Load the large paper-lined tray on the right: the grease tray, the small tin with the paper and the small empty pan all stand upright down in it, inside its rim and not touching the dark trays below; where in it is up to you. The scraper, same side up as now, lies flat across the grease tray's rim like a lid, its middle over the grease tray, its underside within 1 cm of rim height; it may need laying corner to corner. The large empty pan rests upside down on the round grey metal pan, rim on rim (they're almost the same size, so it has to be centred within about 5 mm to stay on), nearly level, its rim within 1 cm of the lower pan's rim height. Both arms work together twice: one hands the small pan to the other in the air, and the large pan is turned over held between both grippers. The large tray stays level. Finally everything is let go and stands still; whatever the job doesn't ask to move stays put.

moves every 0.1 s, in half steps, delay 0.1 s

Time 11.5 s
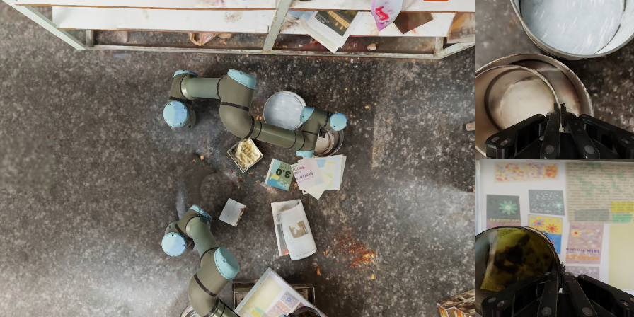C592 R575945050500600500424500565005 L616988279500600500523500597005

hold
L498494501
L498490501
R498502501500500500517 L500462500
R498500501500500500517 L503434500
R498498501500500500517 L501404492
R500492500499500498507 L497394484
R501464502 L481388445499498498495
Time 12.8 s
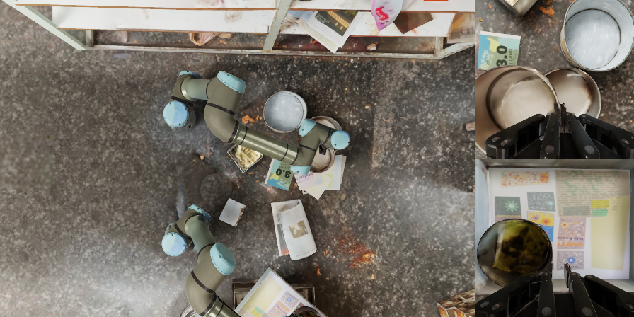C592 R576928059499600500426499567023 L606953255499600500519500598005

R515446657499518498500 L445398352500492500495
R515472657499518498500 L444404350499492498495
R515494657500520500512 L444426353499492498495
R515496657500520500512 L442448351499494498495
R515498657500520500511 L442478351500494500495
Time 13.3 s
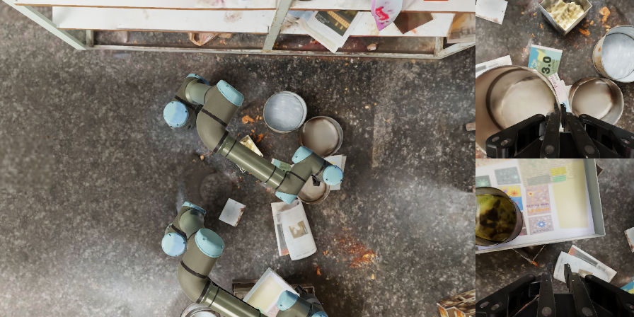C592 R580919094500600500437500577029 L593933221499600500513500599005

R515496657499518498500 L442496351500492500495
R515496654499518498500 L444506353500492500495
R515496651499518498500 L444506353499492498495
R511498620500514500500 L450506366499494498495
R509498593500512500500 L453506379500494500495
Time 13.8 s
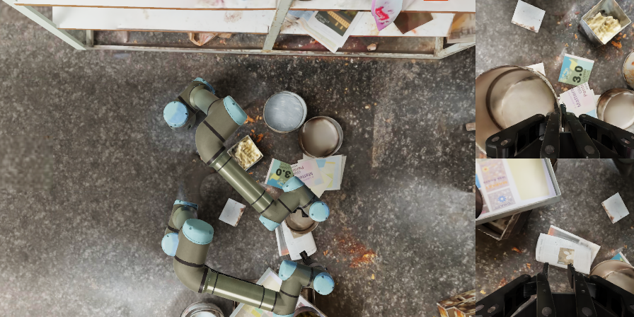C592 R583919129500600500449500586035 L580932188500600500507500600005

R505498546 L471502421
R503498521 L482502452
L495498485
L498498491
hold
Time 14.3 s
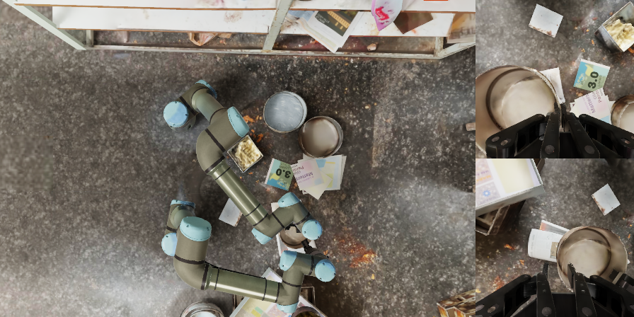C592 R584919138500600500452500588035 L575933174499600500505500600005

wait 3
R500502497
R500504497500498500500
R499524498500496500500
R499542498
R497564500
R499568498
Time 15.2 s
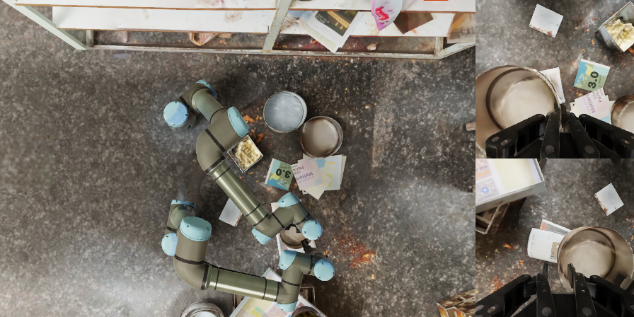C592 R584924137500600500451500587035 L575933173499600500505500600005

R498560501
R500542500
R498520501500498500466
R498510501500498500466
R498504501500500500467
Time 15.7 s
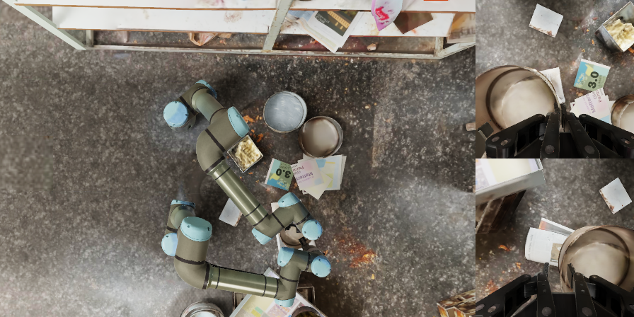C592 R584933137500600500450501587026 L575933173499600500505500600005

R498502501500500500482
R497502500500500500495
R497502500500500500495
R497502500501500502495
R500502500
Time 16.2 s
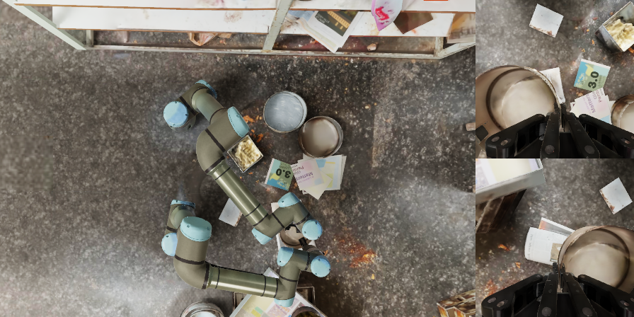C592 R584933137501600500450500587005 L575933173499600500505500600005

hold
hold
hold
hold
L500500500500498500523
L500500500500498500523
